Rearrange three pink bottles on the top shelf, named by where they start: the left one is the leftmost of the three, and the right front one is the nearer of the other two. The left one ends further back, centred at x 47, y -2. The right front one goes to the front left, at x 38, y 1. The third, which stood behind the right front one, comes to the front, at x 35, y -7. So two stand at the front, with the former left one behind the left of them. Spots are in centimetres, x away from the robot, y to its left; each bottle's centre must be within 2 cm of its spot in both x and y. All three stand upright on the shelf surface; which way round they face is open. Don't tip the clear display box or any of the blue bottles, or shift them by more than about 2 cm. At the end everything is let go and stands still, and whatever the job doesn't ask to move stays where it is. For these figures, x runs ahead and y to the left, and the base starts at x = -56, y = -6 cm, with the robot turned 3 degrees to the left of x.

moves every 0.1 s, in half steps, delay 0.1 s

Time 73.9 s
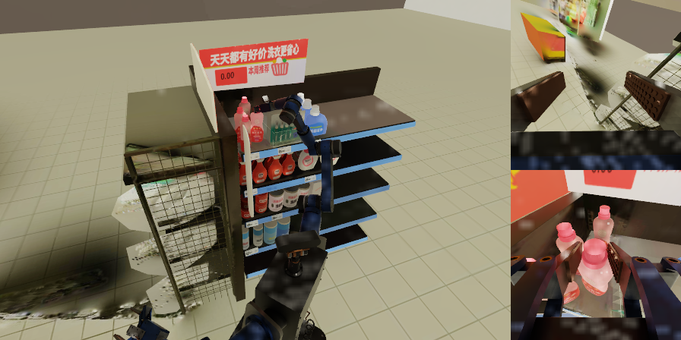C539 R501660577452547574584500555035 L391735346419534548539470587075 E453500

R523498462
R527500449
R521510461
R511522478
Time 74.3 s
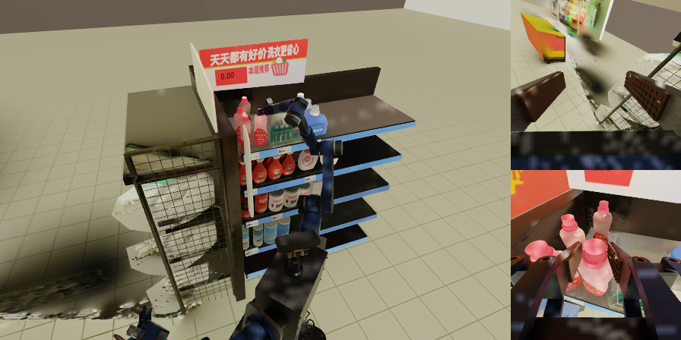C539 R505661570452548574584499555035 L391735346419534548539470587075 E453500

R506522491
R502516498
R500508500
hold
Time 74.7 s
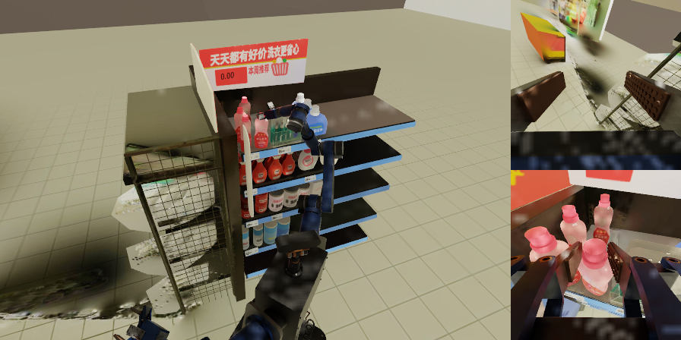C539 R506664568452547574584499555035 L391735346419534548539470587075 E453500

hold
hold
R500502502500500500526
R500500500500500500526
R500500500500500500523
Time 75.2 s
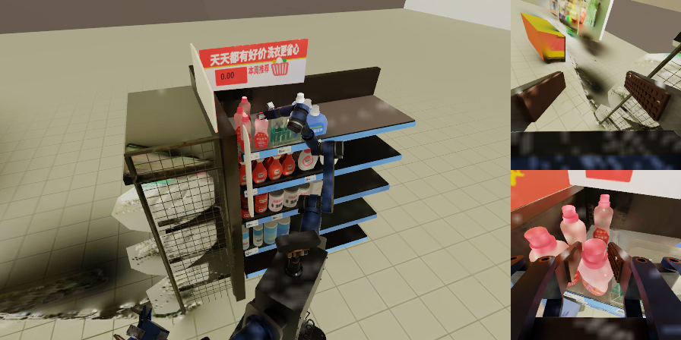C539 R506664568452547574584499555044 L391735346419534548539470587075 E453500

R500500500500500500507
hold
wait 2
R506492491
R512484484
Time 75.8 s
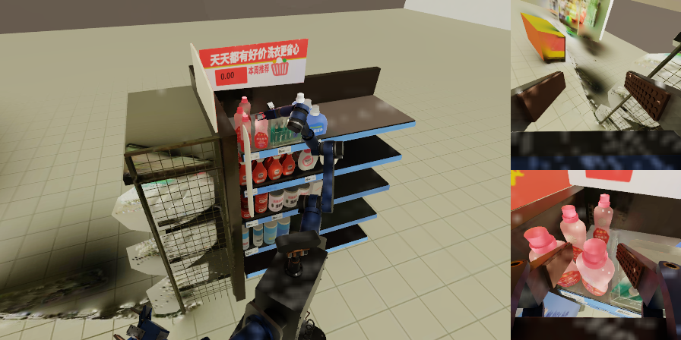C539 R507664567452547574584499555059 L391735346419534548539470587075 E453500

R520468463
R528456447
R514450427
R499448412
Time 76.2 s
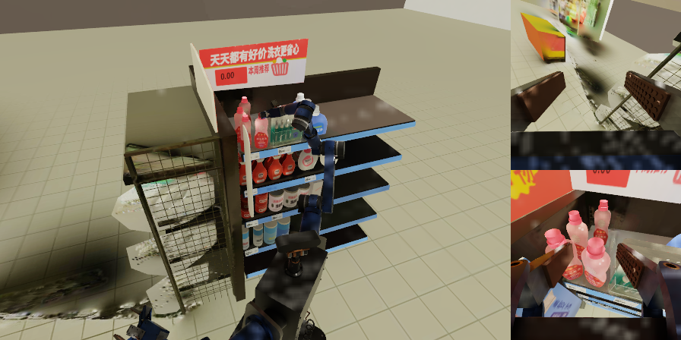C539 R511657559452547574584499555059 L391735346419534548539470587075 E453500

R490456414
R485464419
R487476444
R491484463
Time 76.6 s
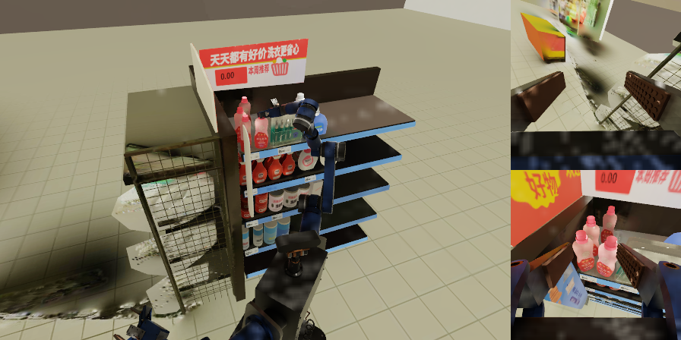C539 R509649543452547574584499555059 L391735346419534548539470587075 E453500

R497492483
R499498494
hold
hold
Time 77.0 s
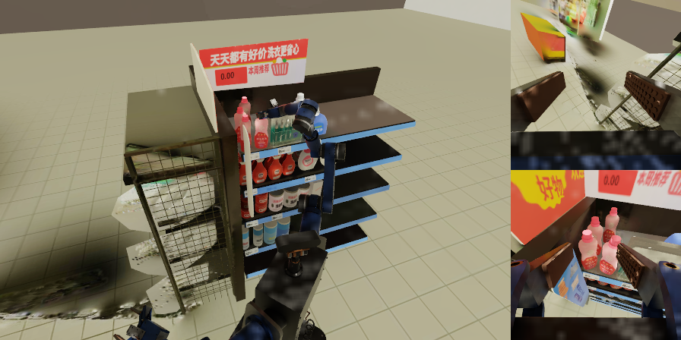C539 R508647539452547574584499555059 L391735346419534548539470587075 E453500

hold
hold
hold
hold
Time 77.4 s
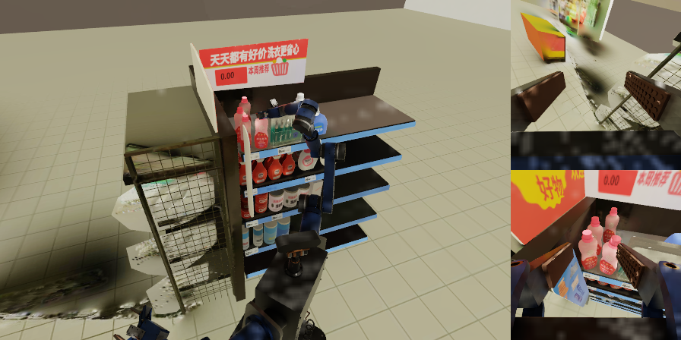C539 R508647539452547574584499555059 L391735346419534548539470587075 E453500

hold
hold
hold
hold
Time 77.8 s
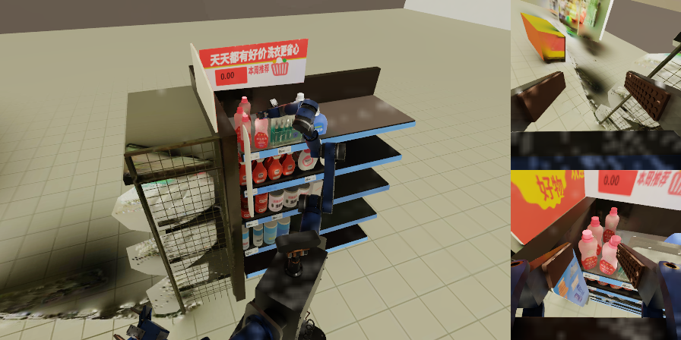C539 R508647539452547574584499555059 L391735346419534548539470587075 E453500

hold
hold
hold
hold
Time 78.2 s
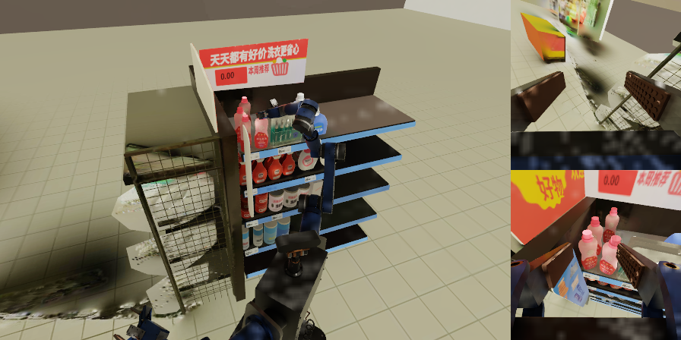C539 R508647539452547574584499555059 L391735346419534548539470587075 E453500

done
